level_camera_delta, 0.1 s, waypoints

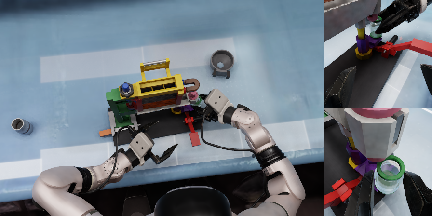R 105 898 277, -71 50 49, 56 -1 83, 32. L 6 886 174, 74 33 58, 64 -9 -77, 81. Camera 952, 0 96 28, 100 0 0

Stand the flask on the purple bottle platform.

R492500498500501500468 L500500500501501500501
